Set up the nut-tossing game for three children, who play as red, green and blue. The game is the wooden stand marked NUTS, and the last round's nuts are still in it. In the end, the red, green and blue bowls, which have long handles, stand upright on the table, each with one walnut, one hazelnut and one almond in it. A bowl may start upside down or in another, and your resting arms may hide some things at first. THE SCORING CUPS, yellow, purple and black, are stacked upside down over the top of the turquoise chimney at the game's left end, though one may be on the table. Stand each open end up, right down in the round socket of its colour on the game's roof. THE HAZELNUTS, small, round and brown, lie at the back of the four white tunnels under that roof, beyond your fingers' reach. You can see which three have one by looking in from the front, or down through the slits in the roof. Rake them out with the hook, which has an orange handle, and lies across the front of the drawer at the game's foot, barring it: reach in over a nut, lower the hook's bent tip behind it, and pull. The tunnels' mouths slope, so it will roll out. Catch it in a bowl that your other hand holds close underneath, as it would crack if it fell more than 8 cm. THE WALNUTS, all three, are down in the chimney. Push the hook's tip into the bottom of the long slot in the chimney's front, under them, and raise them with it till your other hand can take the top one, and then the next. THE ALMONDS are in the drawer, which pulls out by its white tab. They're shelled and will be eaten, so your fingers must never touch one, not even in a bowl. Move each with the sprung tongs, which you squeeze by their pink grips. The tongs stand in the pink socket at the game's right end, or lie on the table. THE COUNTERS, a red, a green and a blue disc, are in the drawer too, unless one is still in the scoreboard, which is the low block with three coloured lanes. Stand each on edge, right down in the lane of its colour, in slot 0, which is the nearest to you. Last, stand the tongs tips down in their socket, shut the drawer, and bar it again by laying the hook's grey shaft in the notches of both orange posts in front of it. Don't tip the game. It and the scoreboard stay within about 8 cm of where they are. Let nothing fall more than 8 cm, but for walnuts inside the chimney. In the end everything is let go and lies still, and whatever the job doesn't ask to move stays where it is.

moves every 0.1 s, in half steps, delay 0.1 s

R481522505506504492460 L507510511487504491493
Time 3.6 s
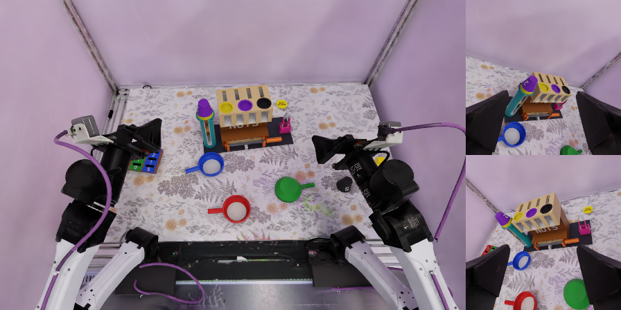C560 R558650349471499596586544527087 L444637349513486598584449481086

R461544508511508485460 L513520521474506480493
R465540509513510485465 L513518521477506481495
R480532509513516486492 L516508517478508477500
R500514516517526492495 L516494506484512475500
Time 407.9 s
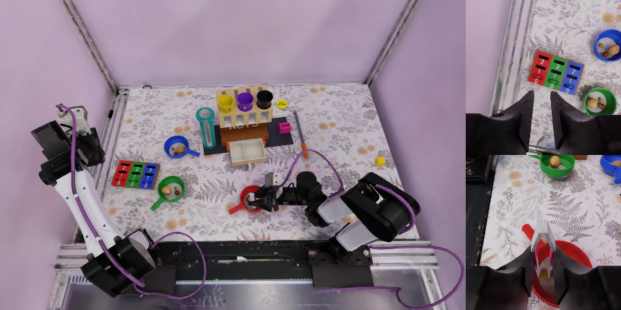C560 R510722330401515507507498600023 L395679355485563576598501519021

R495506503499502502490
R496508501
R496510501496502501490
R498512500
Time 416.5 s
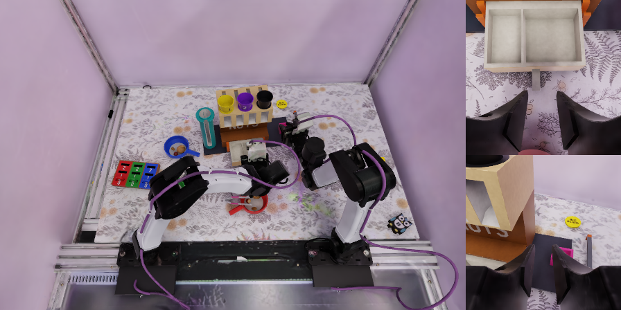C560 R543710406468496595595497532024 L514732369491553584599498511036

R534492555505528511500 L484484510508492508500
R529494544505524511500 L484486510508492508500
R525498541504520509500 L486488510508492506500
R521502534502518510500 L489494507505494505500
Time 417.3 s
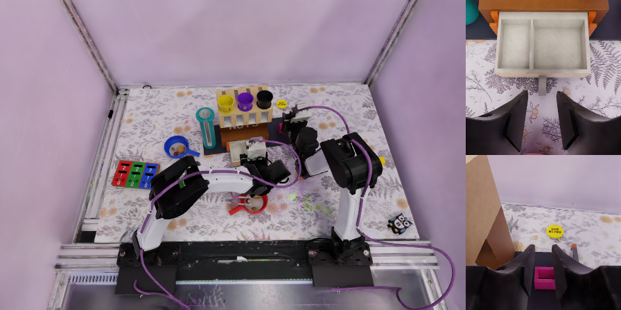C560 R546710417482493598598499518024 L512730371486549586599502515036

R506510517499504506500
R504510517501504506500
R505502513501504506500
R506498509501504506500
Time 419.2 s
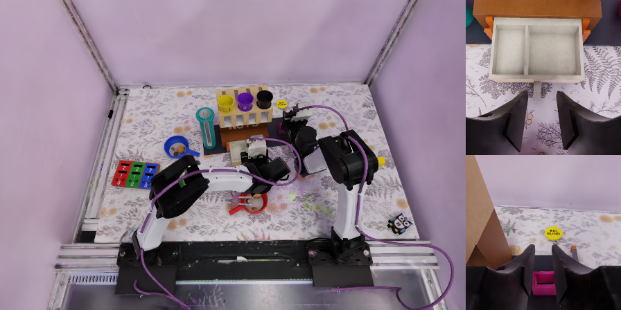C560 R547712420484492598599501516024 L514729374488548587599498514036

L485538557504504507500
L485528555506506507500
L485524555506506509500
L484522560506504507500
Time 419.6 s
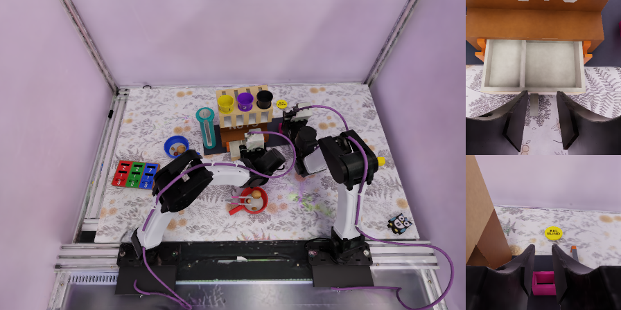C560 R547712420484492598599501516024 L513732384489544589599497514036

L481522556506502507500
L482522552504502507500
L486516543503502505500
L491508537507502504500
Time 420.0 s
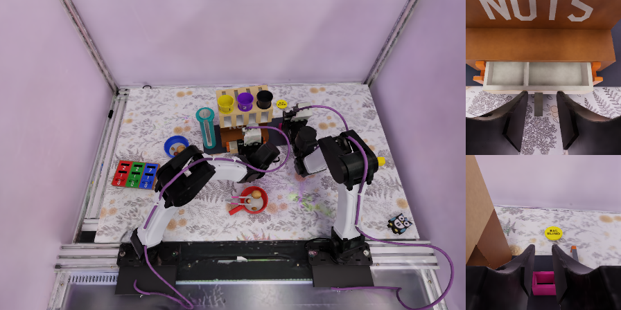C560 R547712420484492598599501516024 L509735392487541590599499514036

L496502534509500502500
L498500533511500502500
L497498530511500502500
L495500530511498502500
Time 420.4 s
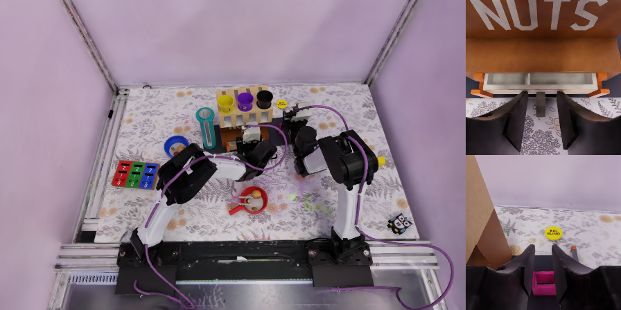C560 R547712420484492598599501516024 L509735396488538592599500513036

L493502529511498502500
L492504527511498502500
L493504520509498502500
L492502516506498501500
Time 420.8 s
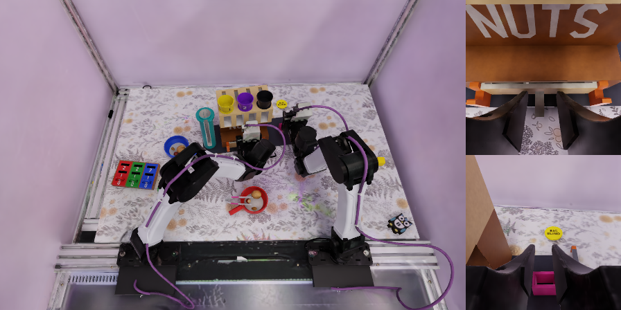C560 R547712420484492598599501516024 L509736398488535593599500513036

L492502510504496501500
L492502508
L492502508
L492502508
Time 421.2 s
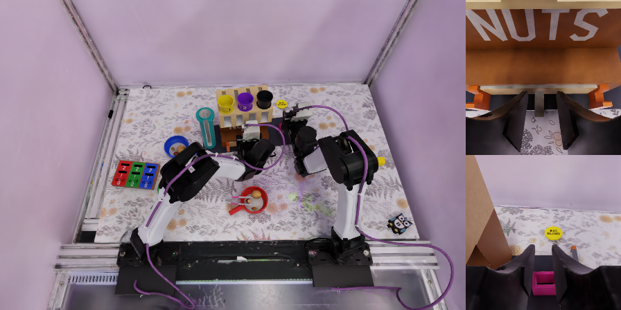C560 R547712420484492598599501516024 L509736399488534593599500513036

L493502506
L493502506
L495500503
L496500501
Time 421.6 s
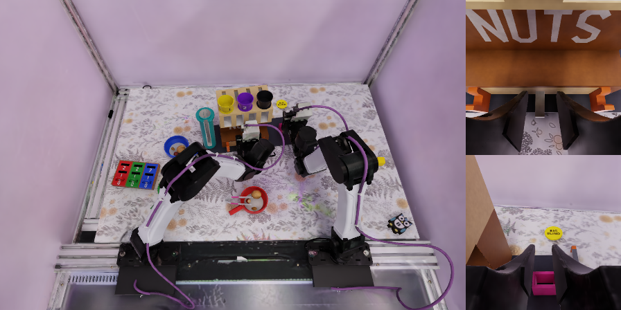C560 R547712420484493598599501516024 L508736399487533593599500514036

L496500501
L496500501
L496500501
L496500501
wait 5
R492502475486494493514 L499494486500502502510
R482506451474486486514 L503488468500506502510
R474506426464478478510 L508474447500510500508
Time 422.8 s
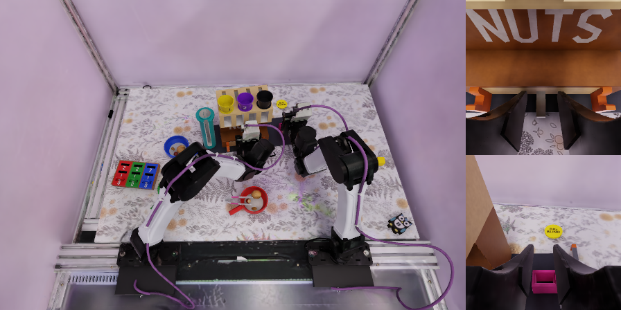C560 R547714419484499599599500516037 L507736399486533593599502515045

R466498405461474475500 L516458424499518496500
R458508395458470473500 L529436408500524492500
R458532387452470471500 L541426399500530490500
R471550408457478476500 L540440420500526490500
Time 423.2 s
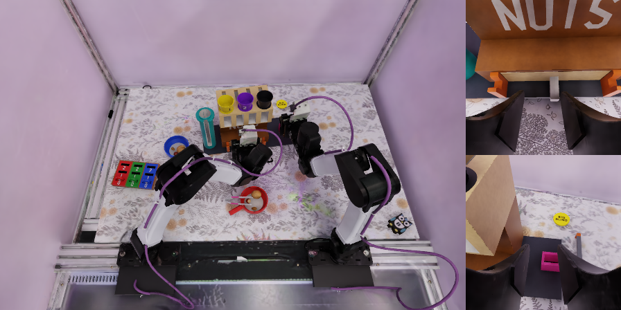C560 R542707407473513595596495528037 L506732391489532594599503511046

R481558414459482475500 L501456436494518493500
R483556416461482477500 L465472449487514497500
R482550410461482477500 L430476451484510500500
R486532425471484482500 L451476460485510498500
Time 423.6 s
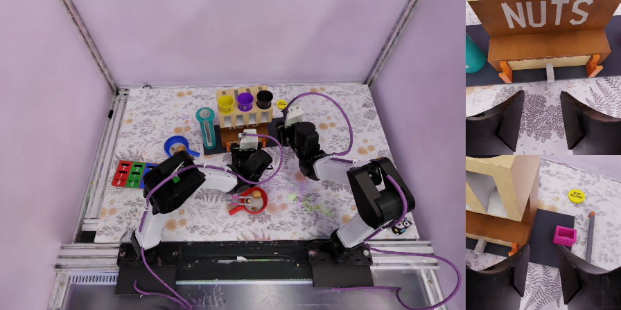C560 R539712397467532589592492537037 L502726384492533594600503507046

R486526425473484484500 L456476461484512496500
R486526425473484482500 L457482457483514496500
R481524416471482480500 L436490448479516499500
R483510432478486485500 L452490456481514498500
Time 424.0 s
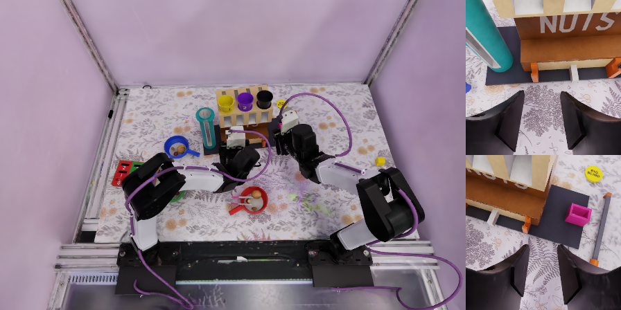C560 R536716387464546581589491545037 L492721382490536593600503509046

R484502436478486487500 L455486458483514498500
R482498434478486487500 L456488453481516498500
R476498426476482485500 L437492445479516499500
R481496439481486488500 L454494454481514498500
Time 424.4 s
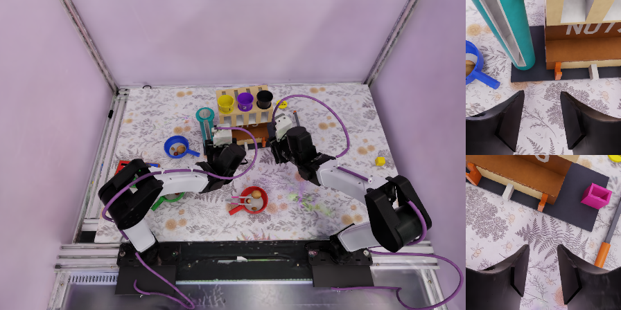C560 R534717379462556574586491551037 L483716379490539592599503510046

R485496438481486488500 L456492455483516498500
R486500435478486487500 L456498453479518499500
R479498425474484486500 L438500447477518499500
R484494442481488490500 L458500455481516498500
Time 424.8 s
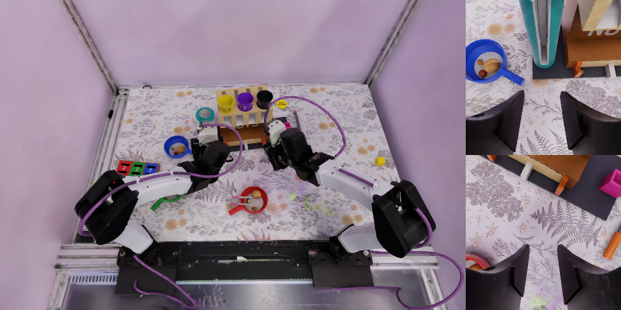C560 R531718371461565565581491558037 L472711377489542590599503511046

R486494442481488488500 L462500454481518498500
R488498435479488489500 L461508450477520499500
R484498426474486486500 L442506446475518500500
R483498422472484486500 L433496444477516497500
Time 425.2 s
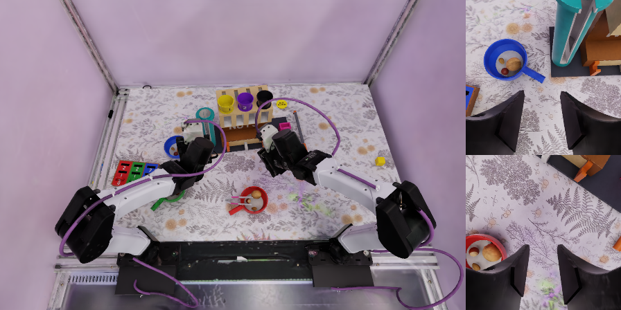C560 R527717361461575554575492566037 L460706374488545588599503512046

R487502421468486485500 L439494445477518497500
R490508418465486482500 L443502444475520500500
R496514433471490484500 L469518450475522500500
R495514437471490484500 L472516451477522499500
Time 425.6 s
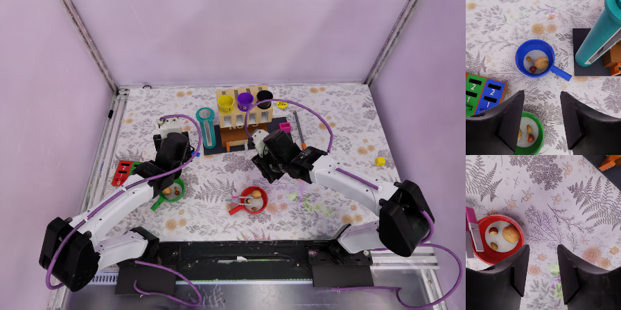C560 R524716353462583542569495572037 L445699370485548586599504515046

R496512441472490486500 L472508453479522497500
R488506441472486486500 L456496455480520495500
R488504451479490489500 L476494463485520491500
R497506462484494492500 L482486469487520491500
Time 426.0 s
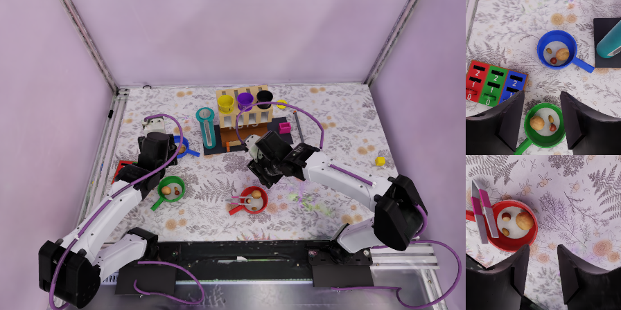C560 R522716348465588532565498576037 L436699366483554583598506516046

R505506472488498495500 L486476475491520488500
R507504480491500496500 L468464477493516487500
R504502484493502498500 L481464480497516486500
R503502487 L485464481499520486500
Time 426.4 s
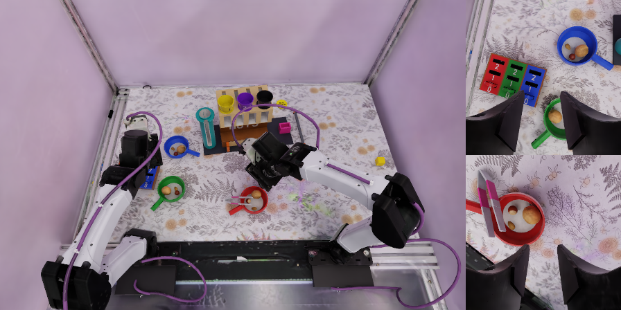C560 R522717345466590528563500578037 L425695363480557580598506520046

R502502489 L487466482499522486500
R500500492 L471462482499518486500
R499500494 L486462487501520487500
L491462488499524488500
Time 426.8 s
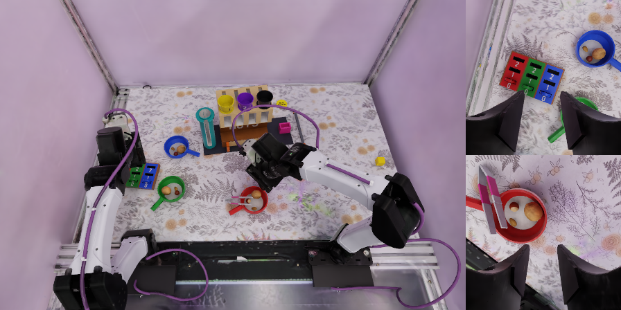C560 R523717343467591526564501577037 L412689360476558578597505526046

L488466486497526488500
L476466485495522489500
L491472490497524488500
L505478495499526488500
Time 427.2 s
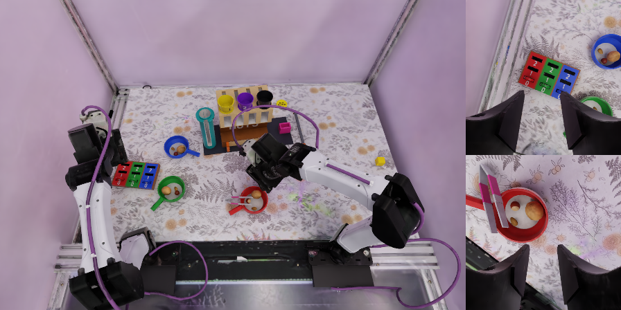C560 R523717343467591526564501577037 L401684357474561575596506528046

L514480497501528487500
L512480497502524489500
L513478501503524489500
L522480505505524488500
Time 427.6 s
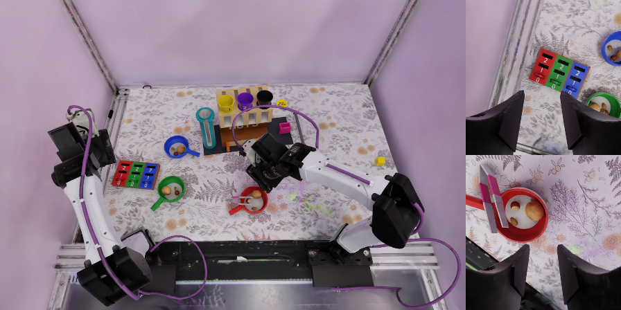C560 R523717343467591526564501577037 L395682355476564573596506527046

L524482506505522488500
L527482508507522488500
L527482510508522490500
L527482510508520490500
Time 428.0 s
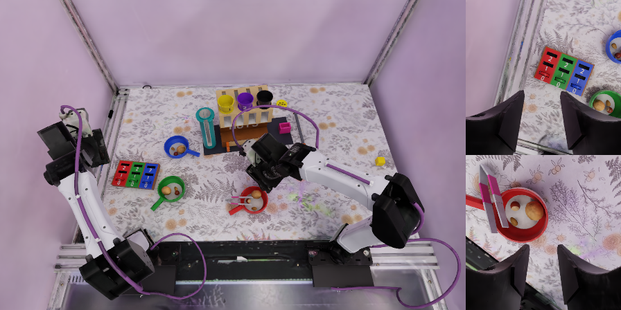C560 R523717343467591526564501577037 L392681354476565572596506526046

L527482510508520490500
L531482511508520490500
L534484512510518489500
L539486515510520489500
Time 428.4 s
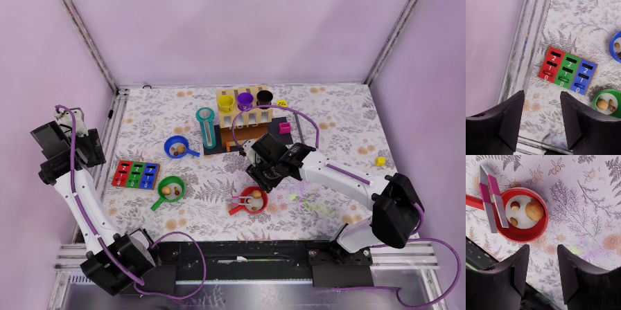C560 R523717343467591526564501577037 L391680353476565572596506526046

L541488515509520487500
L541488515509518487500
L539488515510518489500
L536488514510516489500
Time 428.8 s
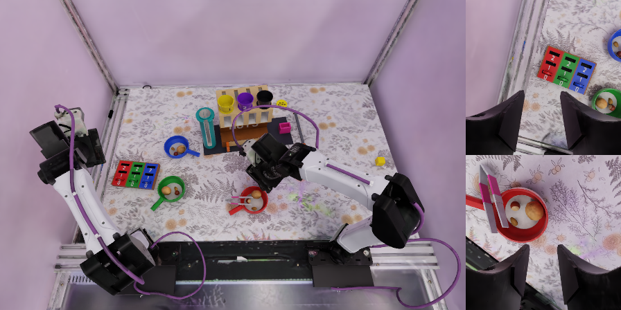C560 R523717343467591526564501577037 L391680353479565573597505524046

L532490513508514492500
L527490510507512494500
L518492508505508497500
L511494503503504497500
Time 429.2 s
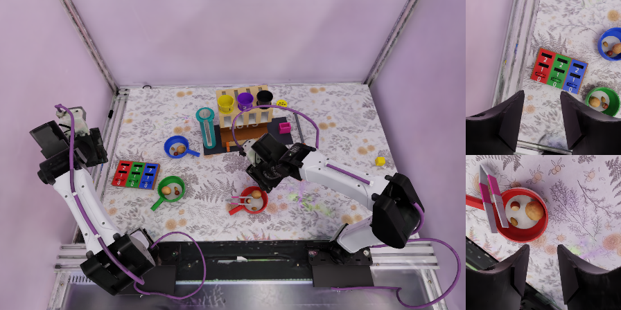C560 R523717343467591526564501577037 L394680354484564575598501520046

L504496501
hold
hold
hold
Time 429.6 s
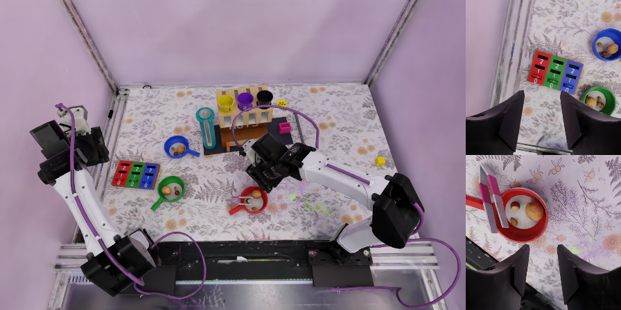C560 R523717343467591526564501577037 L395679355486563576598500518046

L498502499
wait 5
R486504495499492486500
R471510491495484472500
R457512484492478459500
R464520480489476447500
R479522474487476439500
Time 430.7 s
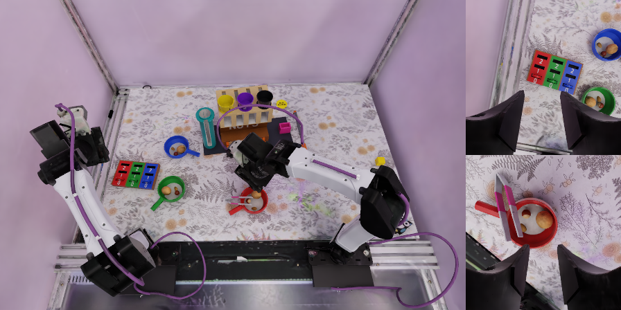C560 R512716342473594522555497583037 L395679355486563576598500518046

R487518472488476435500
R479520474489476439500
R473526476490476441500
R476540477490476441500
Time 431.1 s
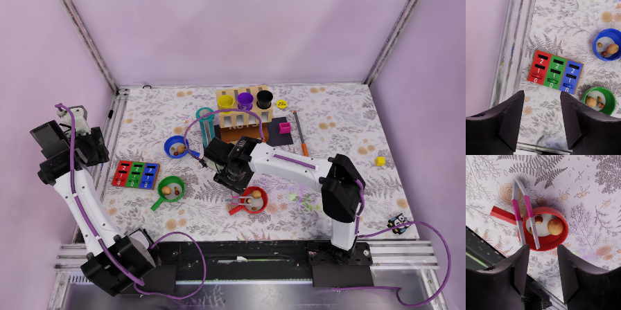C560 R501718339491598516542490590037 L395679355485563576598500519046

R485548481490476441500
R506542484492482449500
R520540489493486456500
R527532491495490464500
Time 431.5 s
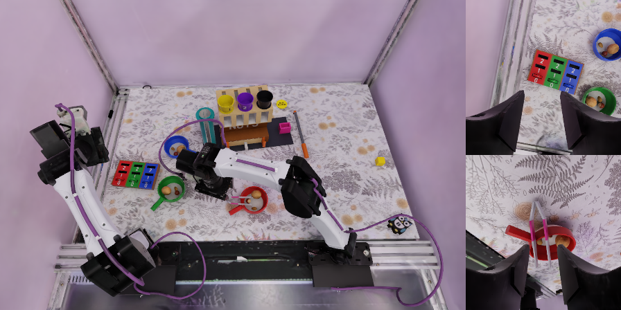C560 R493725337504599513532487594037 L395679355485563576598500519046

R520528497497492470500
R514530497498492474500
R517530496496492474500
R521528495496492476500
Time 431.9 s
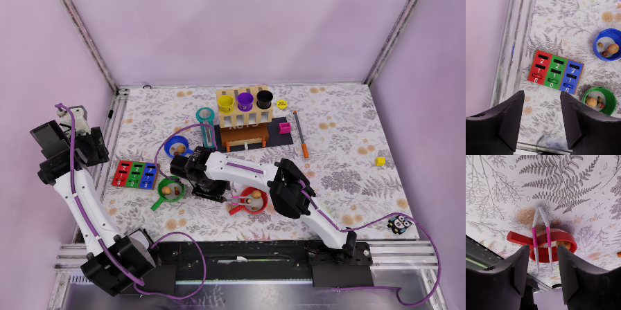C560 R491728336510599512528486595037 L395679355485563576598500519046

R522522497496494476500
R522522497497494478500
R520522497499494478500
R522524497499494478500
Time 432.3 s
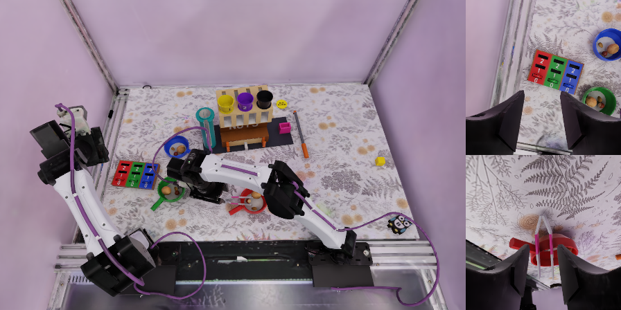C560 R489731336512599512526486595037 L395679355485563576598500519046

R526518496499494478500
R528514497497496480500
R531508499497496480500
R531506501498498482500
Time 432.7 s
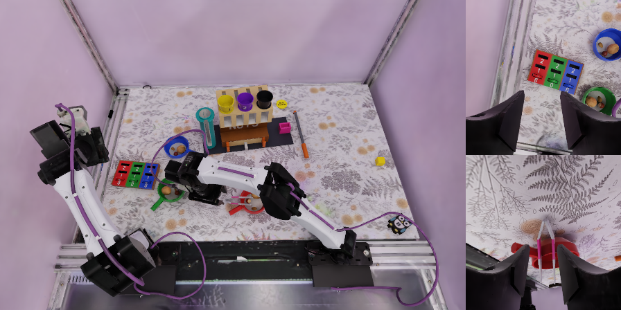C560 R489732336514598512525485596037 L395679355485563576598500519046

R531508499498498482500
R533510498498498482500
R531510499498498482500
R523508501499498486500
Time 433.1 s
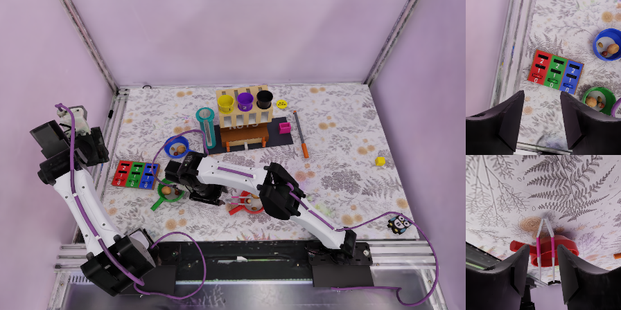C560 R491733336518598511523485596037 L395679355485563576598500519046

R515504501500498492500
R507498502
R500496502
R498496500
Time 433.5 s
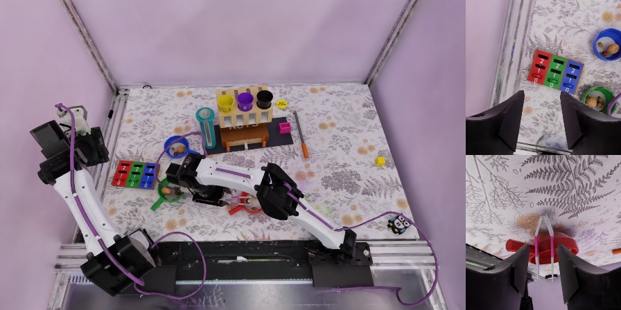C560 R493734336522597511522484596037 L395679355485563576598500519046

R498496500
R498496500
R498496500
R498496500
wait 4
R513504501499500494500
R523512501499500486500
R523512501499498486500
R527520500496500483500
R529526499495500481500
R529532499495500481500
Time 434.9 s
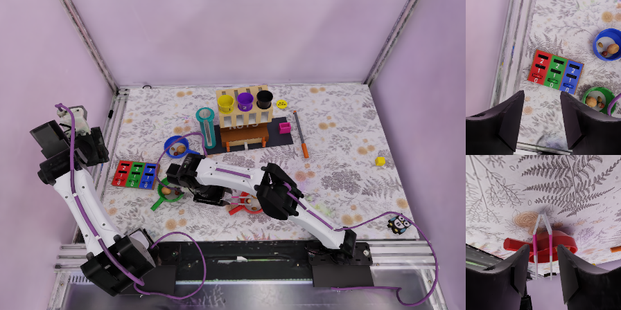C560 R494733336524596511521483596037 L395679355485563576598500519046

R526538498495500481500
R525542500496500483500
R524538498494500483500
R524538498494502483500
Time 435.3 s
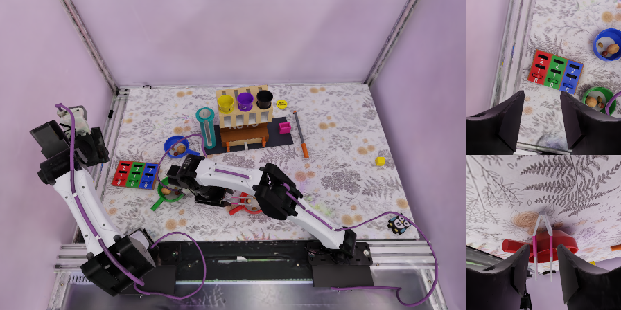C560 R495735335527596511520483597037 L395679355485563576598500519046

R524538498494502485500
R522536499494502485500
R522532499495502487500
R517528502497502488500
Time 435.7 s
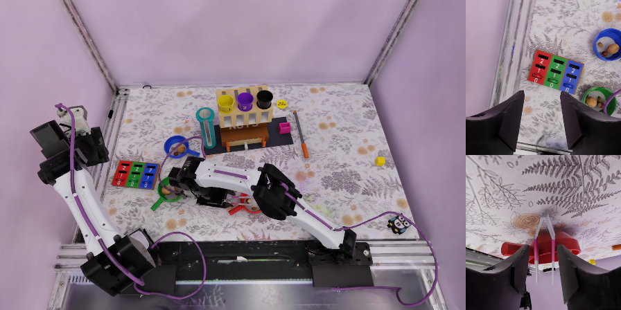C560 R497737335530595510519484597037 L395679355485563576598500519046

R515526502497502488500
R515526502498502490500
R513526503498502490500
R513522501496502491500
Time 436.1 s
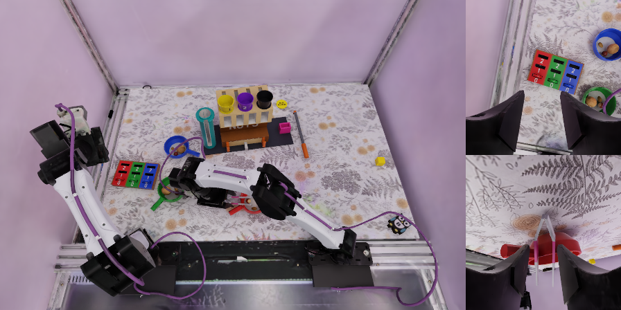C560 R497738335531595510519484597037 L395679355485563576598500519046

R508514500499500494500
R506504499
R502494500
R500494498
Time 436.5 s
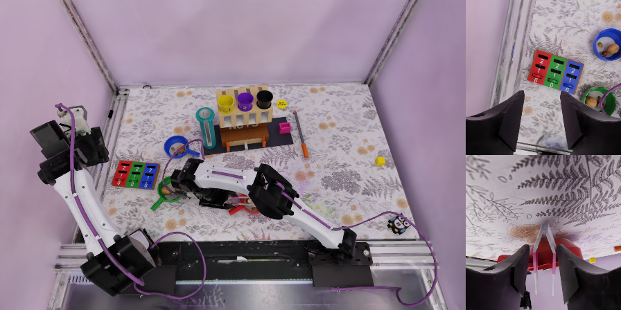C560 R499741335535593508519484597037 L395679355485563576598500519046

R498492499
R500492498
R500492498
R500494500
R498492500
R498492500
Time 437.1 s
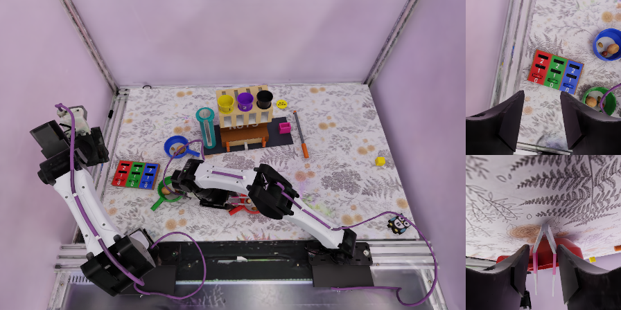C560 R499741335535593508519484597037 L395679355485563576598500519046

R498492500
R498492500500500502474
R498492500500500502474
R498492500500500502481
R496494501500500502492
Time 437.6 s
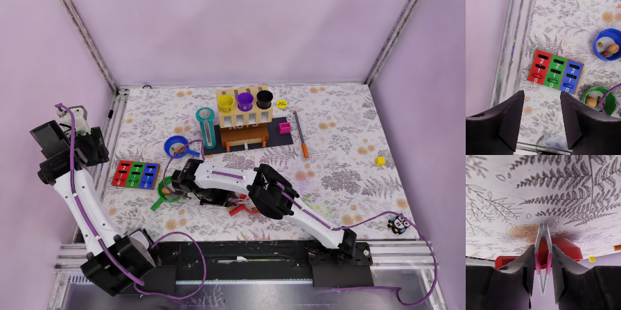C560 R499741335535593508519484597021 L395679355485563576598500519046

R498494500500500502492
R498494500500500502492
R498496500
hold
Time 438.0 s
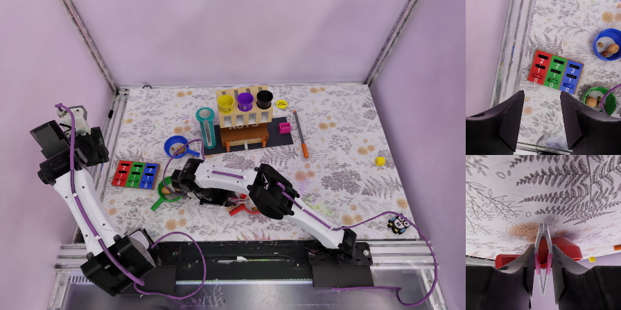C560 R499740335534593509519484597021 L395679355485563576598500519046

R491492496499500502490
R484486494498500507490
R470472495500498516490
R456460496502496526490
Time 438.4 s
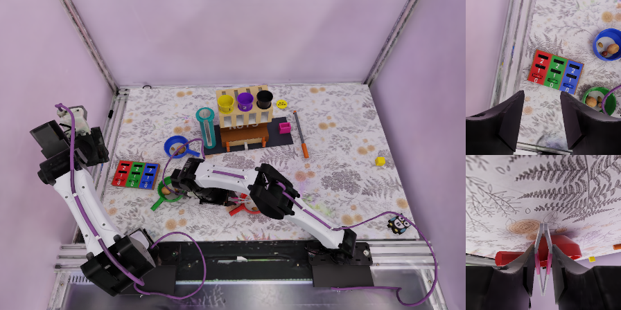C560 R499740335534594509519484597021 L395679355485563576598500519046

R453440495505494538490
R453428493507492546490
R470422489508492548490
R486426485507492544490
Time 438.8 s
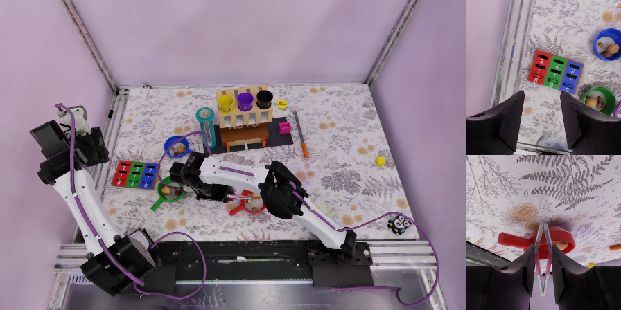C560 R496728336518598513520483596021 L395679355485563576598500519046

R485460487504492532490
R477492491501494520490
R470518495498496511490
R474532494497498505490
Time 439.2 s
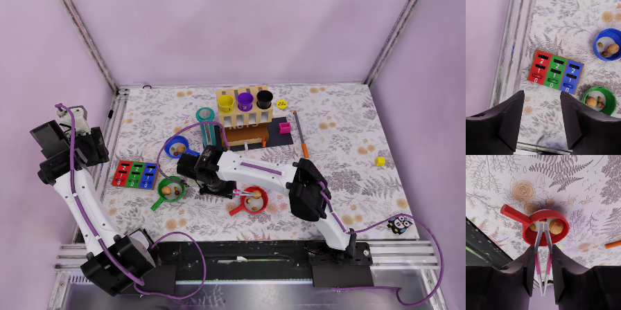C560 R497718335506598517520483596021 L395679355485563576598500519046

R478532493
R480532493
R484530494
R488526495
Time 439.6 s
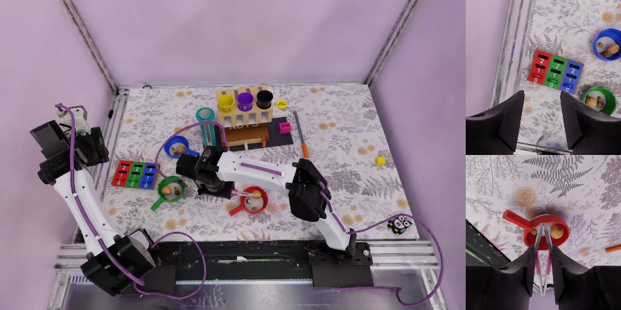C560 R495720335503599516520483597021 L395679355485563576598500519046

R495520497
R500510498
hold
R502496500
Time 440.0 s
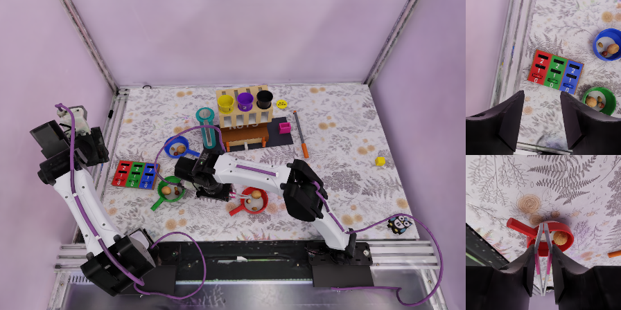C560 R494723334504599515519484597021 L395679355485563576598500519046

R502496500
R502496500
R502496500
R502496500
R502496500
R502496500
R500496500
R500496502
R523494519508504508490
R546492538517508519490
R560486551520512524490
R553464573529516534490
